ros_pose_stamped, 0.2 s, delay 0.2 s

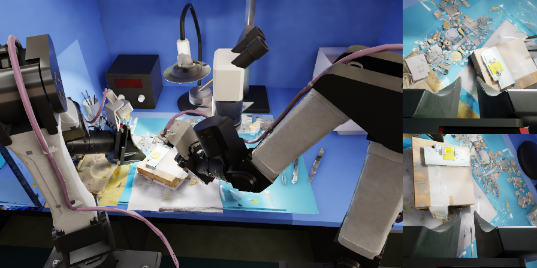R 255 74 41, 64 61 -48, 77 -49 41, 22. L 296 226 33, 57 -70 -43, -70 -69 20, 27. Camera -241 -1 548, 77 8 -63, 8 -100 -3
right_pose: {position: {x: 0.2551, y: 0.0737, z: 0.0414}, orientation: {x: -0.699, y: -0.501, z: -0.507, w: 0.070}}
right_gripper: {position: 0.0222}
left_pose: {position: {x: 0.2964, y: 0.2265, z: 0.0329}, orientation: {x: 0.800, y: -0.278, z: 0.453, w: 0.280}}
left_gripper: {position: 0.0267}

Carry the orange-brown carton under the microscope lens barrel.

right_pose: {position: {x: 0.2514, y: 0.0891, z: 0.0394}, orientation: {x: -0.700, y: -0.500, z: -0.502, w: 0.087}}
right_gripper: {position: 0.0218}
left_pose: {position: {x: 0.2887, y: 0.2201, z: 0.0393}, orientation: {x: 0.805, y: -0.280, z: 0.435, w: 0.290}}
left_gripper: {position: 0.0260}
